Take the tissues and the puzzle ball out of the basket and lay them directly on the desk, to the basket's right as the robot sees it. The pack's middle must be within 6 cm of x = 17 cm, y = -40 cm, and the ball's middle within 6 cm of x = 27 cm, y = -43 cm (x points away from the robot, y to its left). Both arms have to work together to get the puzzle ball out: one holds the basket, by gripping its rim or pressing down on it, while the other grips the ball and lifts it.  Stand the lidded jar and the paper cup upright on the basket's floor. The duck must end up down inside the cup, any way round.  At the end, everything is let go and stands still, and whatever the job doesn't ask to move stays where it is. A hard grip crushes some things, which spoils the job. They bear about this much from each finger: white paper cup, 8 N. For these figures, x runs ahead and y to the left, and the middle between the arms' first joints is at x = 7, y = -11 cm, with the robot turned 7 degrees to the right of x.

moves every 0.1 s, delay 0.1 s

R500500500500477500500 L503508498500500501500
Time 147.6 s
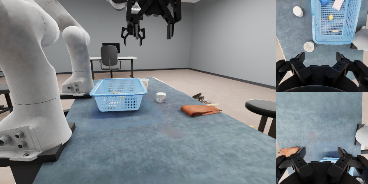C518 R510496354502600498401501487085e390414340 L492499478496600502401497489085e378412465

R500500500499453501500 L505517496499500502500
R500500500499434501500 L510530493499500504500
R500500500499426502500 L514544489499500506500
R499500500500446502500 L512540489499500506500
R497504505498465501500 L514544487498500507500
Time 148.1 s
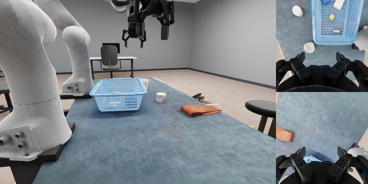C518 R510496354502600498432500427085e391414335 L494505477494600503401495490085e383410466

R494508509496478500500 L515546486497500507500
R492511512495484500500 L515546485497499506500
R489518518494483500500 L516549484497499507500
R486525522493481500500 L516551484497499507500
R487525520493482499500 L515546485497499507500
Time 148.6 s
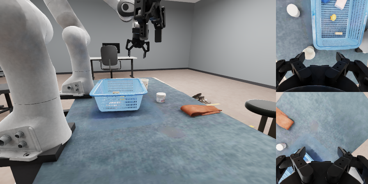C518 R508498360502600494450496413085e393414331 L498520474488599501401489492085e398406467

R486529524492479499500 L516546485498498507500
R485531527491477499500 L517545485498498507500
R488525520493482499500 L515534487498498505500
R488527522492481500500 L514533487498499505500
R488529524491479500500 L513531488498498505500
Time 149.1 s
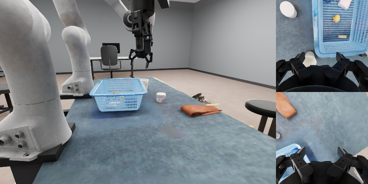C518 R503506370507599486471489405085e394413330 L502533471483598500402483492085e413404468

R491525518493483500500 L510524490498498504500
R490528522492481500500 L508523491498498503500
R489531524491479500500 L507522491498498502500
R492526519493482501500 L506517492
R489529522492481501500 L504513492
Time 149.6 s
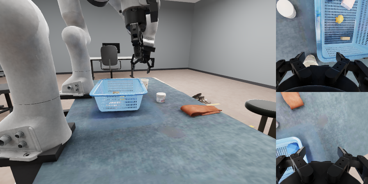C518 R500514379512597479492480402085e397412331 L504540470480598499402480492085e422405469

R489530525491479501500 L504509493
R492525519493483501500 L504507493
R489528523492481501500 L504506493
R489530525491479501500 L503506493
R491525519493483501500 L503506495
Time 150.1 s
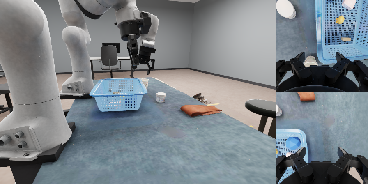C518 R496521388518595474513472405085e403409334 L504541469480598498402480492085e424405469

R489528523492481501500 L502505497
R489531525491479501500 L502503499
R491525519492483501500
R489528523492481501500
R489530527491480501500
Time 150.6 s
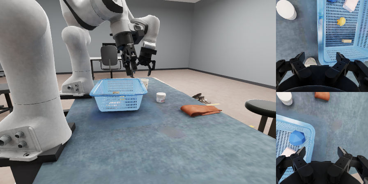C518 R492529397525592471533464413085e410407340 L505542468479598498403479491085e426405469

R492524522493484501500 L499498500
R490526527492483501500 L498499500
R491528531491481501500 L498499500
R493523525493486500500 L498499500
R491526527493485501500 L498499500
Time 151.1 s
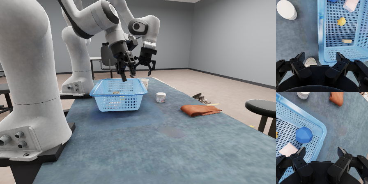C518 R489536405533589469552455427085e417406348 L505542468479598498403479491085e426405469

R492527526493485501500 L498499500
R493525525493486501500 L498499500
R493525524494488501500 L498499500
R494523521495490501500 L498499500
R496520518495491501500 L498499500
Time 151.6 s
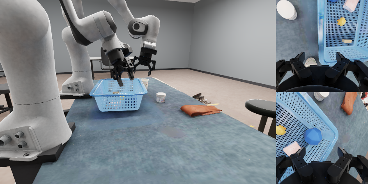C518 R486543413539587469563450441085e426406356 L505542468479598498403479491085e426405469

R497517515496493501500 L498499500
R497514512497494500500 L498499500
R498513509498496500500 L498499500
R498513508 L498499500
R499514507 L499498500
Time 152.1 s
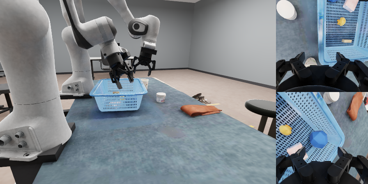C518 R485547417541586469568449447085e431407361 L505542468479598498403479491085e426405469

R499514507 L499498500
R499512506
R499510505
R499508504
R500506503
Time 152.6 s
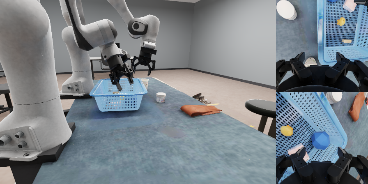C518 R485549418541586469568449447085e434407363 L505542468479598498403479491085e425405469

R499505502
R500504502
R500502501
hold
hold
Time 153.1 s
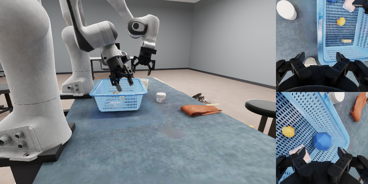C518 R485551419540586469568449448085e435408364 L505542468479598498403479491085e425405469

R501498498
R501498498
R501498498
R501498498
R501498498
R501498498
R501498499
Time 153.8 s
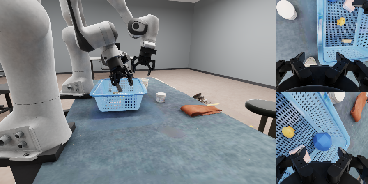C518 R485551419540586469568449448085e436408364 L505542468479598498403479491085e425405469

R500498499
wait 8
R505507497500500500495 L498509500500500500466
R510515495500501500495 L496517501500500500466
R514525492 L495524501500500500467
R514534490500503501500 L496528500500500500482
R511540491500503503500 L498528500
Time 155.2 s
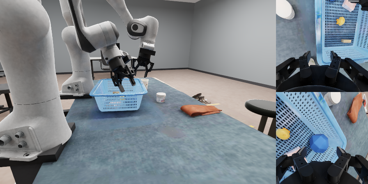C518 R489552417545584468566445449080e438409365 L503545468479598498403479491051e426406469

R508540494501503505500 L500525500
R506537498501503505500 L502520500
R505532501502502505500 L503516500
R504528502502502504500 L503514500
R503525502502502504500 L503512500
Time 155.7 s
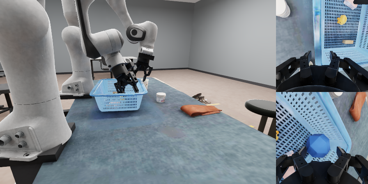C518 R492560413544584467566445449080e445411369 L501550468478598498403478491051e430406469

R503523501502502504500 L503510500
R503523501503502504500 L503509500
R503523501503501504500 L504508500
R502522501502502504500 L504507500
R500520502502502505500 L503507500
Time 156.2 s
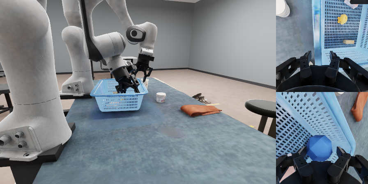C518 R494563412544583467566445449080e448412371 L502551468479598498403479491051e431407469

R499517503502502504500 L502505500
R499516504502501504500 L501503501
R499515504502501504500
R498515503502501504500 L502499501
R498514503502502504500 L502498501
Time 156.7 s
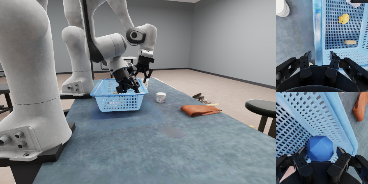C518 R494564413543584467566446448080e450413372 L502553468479598498403479491051e433407469

R499510502502501503460 L502498501501500500460
R499506502501501502460 L501498501501500500460
R499501502501500500460 L501498501501500500460
R497499501500500500460 L501498501500500500465
R497499500500500500460 L500498501500500500479
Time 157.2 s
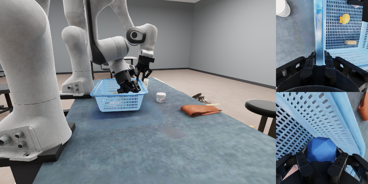C518 R494567413540586468567449446067e453415373 L502553468479598498403479490019e433407469

R497499500500500500460 L500498501500501500481
R497499500 L500498501500501500481
R497499500 L500498501500501500481
R497499500
R498499500
R498499499
R498499499
R498499499
R498499499
R499499498
R499499498
R499499498
R499499498
R499499498
R499499498
R498489499
R497478500
R494460501499505500490
R494443500499508499490
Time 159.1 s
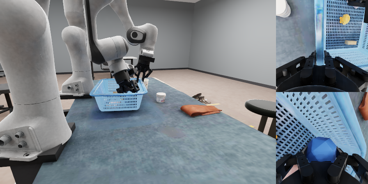C518 R492566415537587468566451444067e450413371 L503553468479598498402479492019e433407469

R497424490498515497490 L497500500
R499413480499519496490 L497501500
R501430478499514496490 L497501500
R501446467499512497490 L497501500
R498463456499512498490 L497501500
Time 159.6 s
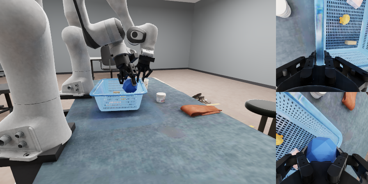C518 R491544413531586460552449431067e435408362 L503553468479598498403479492019e433407469

R496472447498515500490 L498501500
R498478455499511501490 L498501500
R500483454500511501490
R501488452500512501490
R501492445500515501490
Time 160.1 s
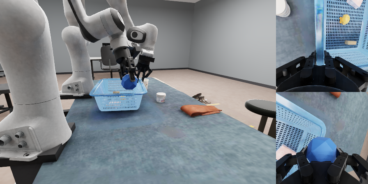C518 R491540399524586454539448424067e426406355 L502553468479598498403479492019e433407469

R500493454500512500490
R500495454500513500490
R499496454501514500490
R499498449501516499490
R499497458501513499490
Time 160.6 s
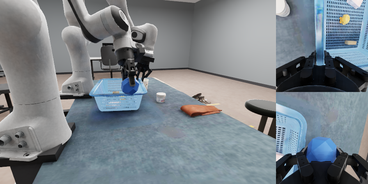C518 R492541383514585450526448419067e424405352 L502553468479598498403479491019e433407469

R499498457502514499490
R500498456502514498490
R501500451502516498490
R501499460502513498490
R502501459502513498490
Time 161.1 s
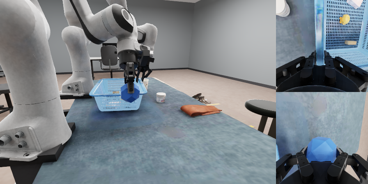C518 R492544368503585447510447416067e423405350 L502553468479598498403479491019e433407469

R503504458502513497490
R504506453502515497490
R503505461502511497490
R502511462501512498490
R502517464501513498490
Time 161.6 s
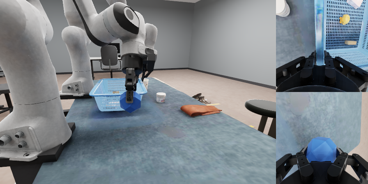C518 R493546354495585448494448415067e426405349 L502553468479598498403479491019e433407469

R502523462501515498490
R501531465501515500490
R501535471501515501490
R501535478501513501490
R503525486500509501490
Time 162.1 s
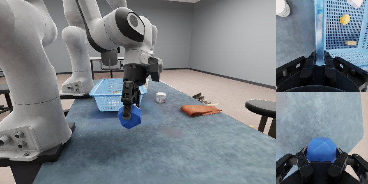C518 R492556342487586450477449417067e434406349 L502553468479598498403479491019e433407469

R506521491500505501490
R509517494
R510516495500502499490
R508514495
R508512495
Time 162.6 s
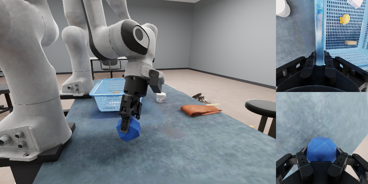C518 R492563341484586451473448419067e446408349 L502553468479598498403479491019e433407469

R508511495
R508511495
R508511495
R507510496
R507507496
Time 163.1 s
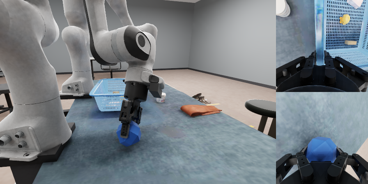C518 R492566340483586451473448419067e451409350 L502553468479598498403479491019e433407469

R508504496
R508502496
R508501496
R507500496
R504501498
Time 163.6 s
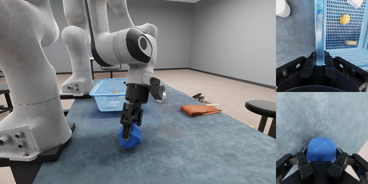C518 R493567339484586451472448419067e453410350 L502553468479598498403479491019e433407469

hold
hold
hold
hold
hold
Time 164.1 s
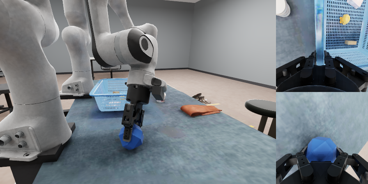C518 R493568339484586451473449419067e454410349 L502553468479598498403479491019e433407469

hold
R500499500500500500515 L500500500500500500524
R500499500500500500515 L500500500500500500524
R500499500500500500515 L500500500500500500524
R500499500500500500509 L499500500500500500516
L498500500
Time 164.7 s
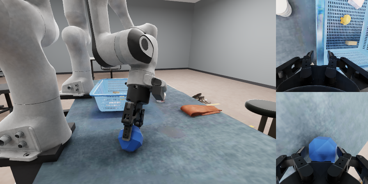C518 R494568339484586451472449419082e454410349 L503553468480598498403480490043e433407469

L498500500
L498500500
L498500500
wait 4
R500494503
R501489506
R503480511 L501489499
R504472515 L502479498
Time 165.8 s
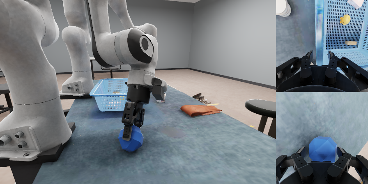C518 R494567340483586452472449419083e452410350 L502553468480598498403480490043e431407469

R509469522501500500500 L496470488502501500540
R512470527502500500500 L491464478503501498540
R511476523 L490469476504500498540
R515482524503500501500 L482478470506500496530
R518486525504501503500 L475488467507500496518
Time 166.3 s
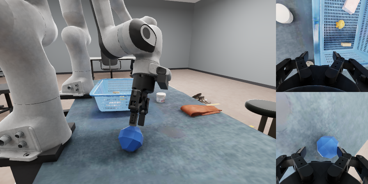C518 R499560348484588455471452417083e447408351 L501543461482598501402482491079e422405467

R522488528506502503500 L470495465509500495506
R517491522504502503500 L476497475508500496500
R521494524505502504500 L478500475508500494500
R524497527506502505500 L479502476509501493500
R529499532507502505500 L477505472510501492500
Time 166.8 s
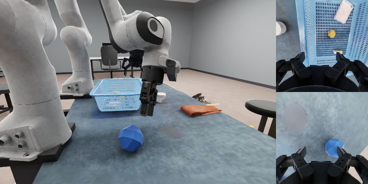C518 R508556356483591462469458415083e448408352 L491543449486599508401487490085e412404464

R533500535508503506500 L476507470510501492500
R534501538508503506500 L477508471510501492500
R533502538508503506500 L480508475509501493500
R530502541508503506500 L484509480508501493500
R527501545509503506500 L488511484507502494500
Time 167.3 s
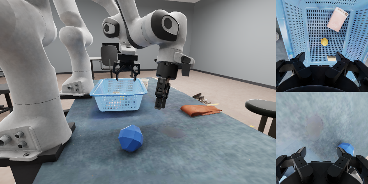C518 R521554368481594472466467412083e455411354 L481546437492598519401494489085e407405461

R523501545509502506500 L491512486506502494500
R518500548509502506500 L494514491504501496500
R514500550509502506500 L497515493502501497500
R510499551509502506500 L499517496
R506499553509502505500 L501515496
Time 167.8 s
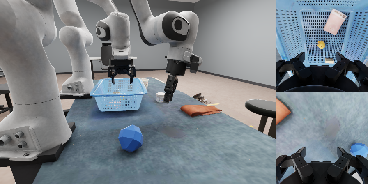C518 R530553383477596483464476410083e462414356 L478549435498597524400501491085e406405460

R503499555509502505500 L501513496
R501499556509502505500 L503510495
R499498556510503506500 L504508495
R499498556510503506500 L504507495
R499498555509503506500 L504507495
